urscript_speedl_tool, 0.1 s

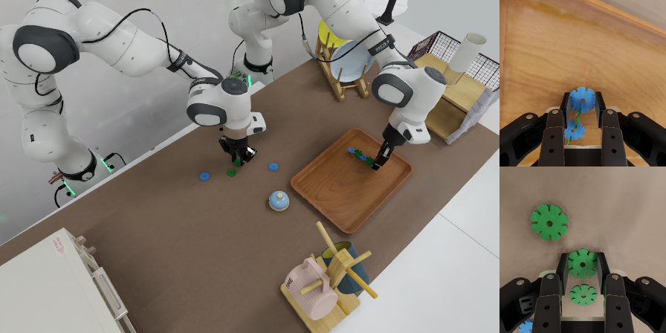R -46 942 653, 0 100 -1, 87 0 -50, 32. L 427 920 622, -19 97 -18, -49 -25 -84, 32. Camera 957, 0 83 55, 100 1 0

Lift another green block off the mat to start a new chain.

speedl(in_tool([0.000, 0.000, 0.000, 0.00, 0.00, 0.00]), a=5) # right
rq_move(178) # right
speedl(in_tool([0.000, 0.000, 0.000, 0.00, 0.00, 0.00]), a=5) # left
rq_move(254) # left
